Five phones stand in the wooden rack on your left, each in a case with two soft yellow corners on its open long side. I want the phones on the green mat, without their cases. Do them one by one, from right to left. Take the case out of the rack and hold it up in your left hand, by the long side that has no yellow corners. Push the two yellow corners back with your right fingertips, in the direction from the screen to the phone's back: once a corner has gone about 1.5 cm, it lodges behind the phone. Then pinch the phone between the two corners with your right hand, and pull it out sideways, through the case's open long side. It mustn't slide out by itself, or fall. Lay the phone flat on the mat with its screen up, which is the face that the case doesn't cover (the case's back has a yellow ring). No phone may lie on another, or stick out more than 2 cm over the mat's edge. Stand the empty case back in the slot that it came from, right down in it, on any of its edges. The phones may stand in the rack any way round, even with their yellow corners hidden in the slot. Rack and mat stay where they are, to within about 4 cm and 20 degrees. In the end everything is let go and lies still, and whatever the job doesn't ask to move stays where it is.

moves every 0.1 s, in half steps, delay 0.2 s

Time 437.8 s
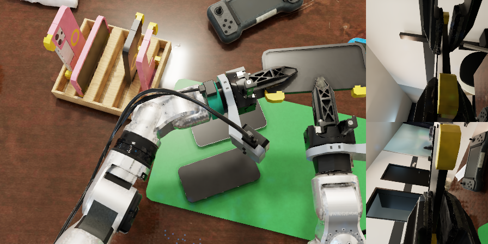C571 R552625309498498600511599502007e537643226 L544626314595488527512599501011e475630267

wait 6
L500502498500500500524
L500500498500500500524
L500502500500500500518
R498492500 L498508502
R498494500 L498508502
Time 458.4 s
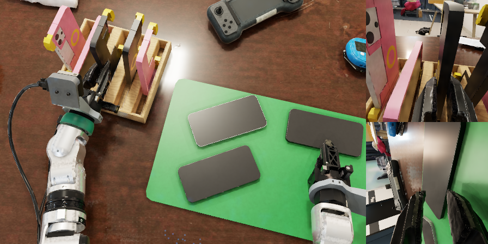C571 R569668295521546586488589456024e540645214 L464658335530503595595496470018e456644247

R492438493521470483512 L491474479508500500505
R491432498528460480512 L488476464508500500505
R492432500530456479515 L482474446508500498507
R491436498531456481510 L481468441509500496505
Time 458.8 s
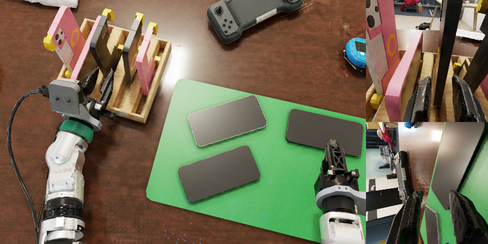C571 R568660293513538592502592462032e543644211 L463660331530506595595497470027e455645243

R495454497522468487506 L480466443512500497506
R499472496515480493500e517494503 L481466449512500497500
R503486497508492498500e498502509 L485470468512498497500
R510494498 L488472482510498498500
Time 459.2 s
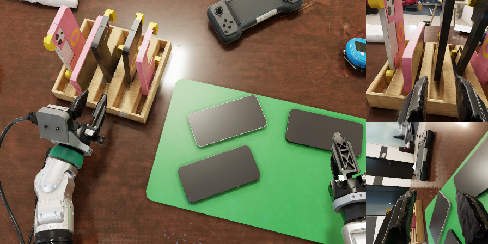C571 R566650293493522597521596480045e552642208 L460660319531506595595497469035e453647232

R512498497 L493476495510498498500
R510498500 L494480499508498498500
R508498500 L495482503508498498500
R506500501 L493482504506498499500
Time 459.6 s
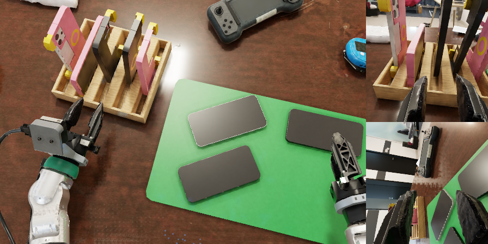C571 R566649293490520597523596483045e552642209 L459658315531504595595497469036e453647228

R504500499 L493482504506498499500
L493482504506498499500
L494488501
L496492501
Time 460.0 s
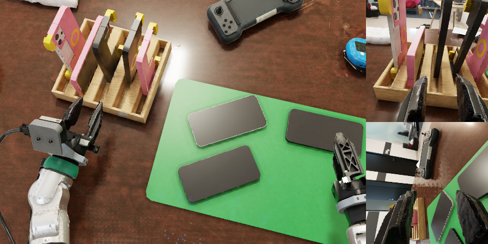C571 R567649293491520598522596483045e552642209 L459657316530503595595497470036e453647228

L498494500
hold
hold
hold
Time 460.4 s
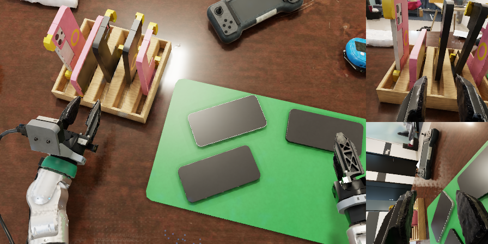C571 R567649293491520598522596483045e552642209 L458656316530502595595497470036e452647228

L498500502e498500502
L495502505495502503500e497500505
L485506507487504507500e496498509
L477510509478504511500e494498511
L467510507474502514500e493498514
L462512502472500512500e491498514
L459510499473496510500e493496514
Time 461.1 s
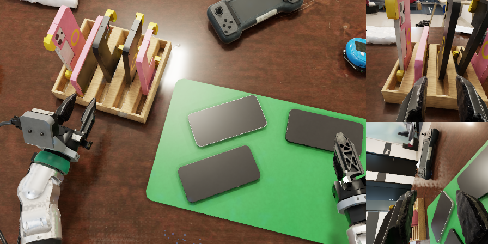C571 R567649293491520598522596483045e552642209 L455656317532509594595498468036e452646229

L463508498477496507500e494498511
L473506498484496503500e496498509
L483504497490496502500e497498505
L493504497
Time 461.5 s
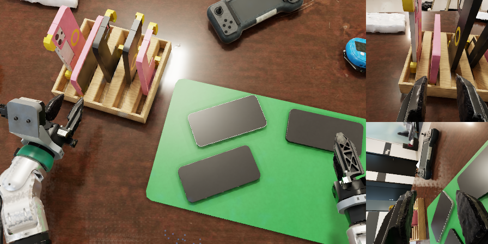C571 R567649293491520598522596482045e552642209 L449657317530524592595498469036e450646231

hold
L496502501
L496504501
L496504501
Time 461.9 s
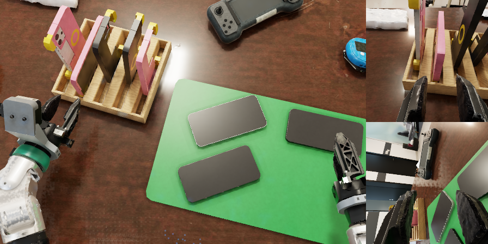C571 R567649293491520598522596483045e552642209 L448657317530526592595497470036e450646232

hold
hold
hold
L500502510
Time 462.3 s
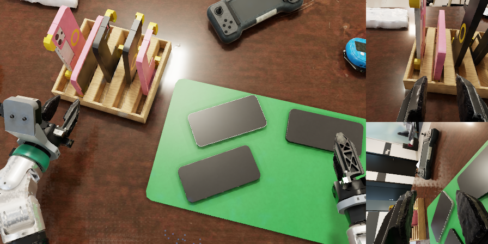C571 R567649293491520598522596483045e552642209 L448657317529527592595497470036e450646232

L500504518
L508512539
L518518554
L523524560500502500490
L525526560498502502490
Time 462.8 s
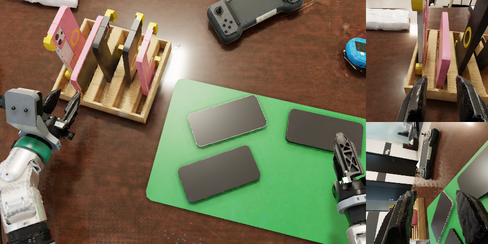C571 R567649293491520598522596483045e552642209 L448658322529526592596497471036e450645237

Re490504508 L523524552498502502494
Re488506509 L521522542
L514516526
L511508512
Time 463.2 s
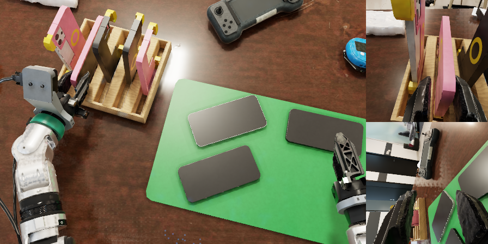C571 R567649293491519598521596483045e551642209 L452661332529526592596497471027e452643246

L507502505500502502474
L507496505502502502474
L509496504502502500488
L507494505502502500490
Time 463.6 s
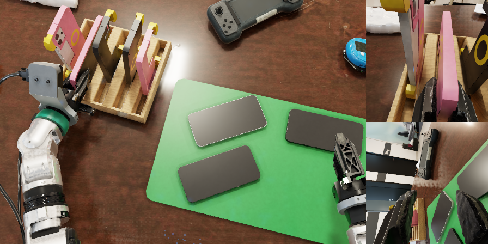C571 R567649293491520598522596482045e551643210 L453663334529528592596497471012e453642249

L507494505502502500490
L509496502500502500490
L505494503
L504492501
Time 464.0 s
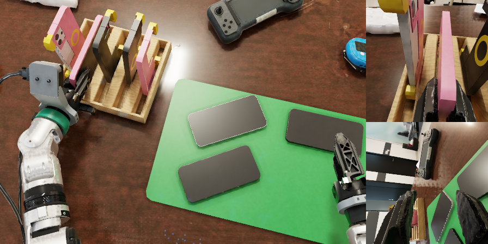C571 R567649293491520598522596482045e551643210 L453663334529528592596498471011e453642249

L502476502
L500458502
L502426510514500497490
L504402518525500493490
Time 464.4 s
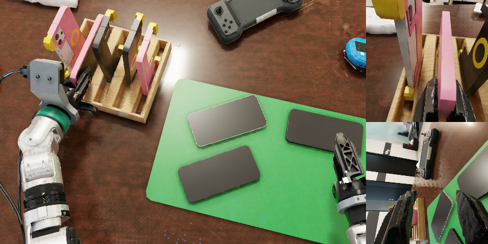C571 R567649293491520598522596482045e551643210 L453662335529529591596497471011e453642249

L505384525546500484490
Re491504508 L509374531561500481490
Re490504508 L505370523571500479490
L501374514571500477490
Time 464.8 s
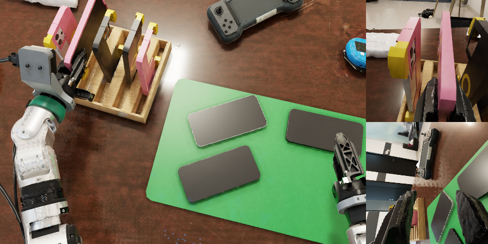C571 R567649293491520598522596483045e550643210 L454647338530513595595498470011e454642251

L496380499573500476490
L493384487573498476490
L514398468567506478490
L535408456563514478490
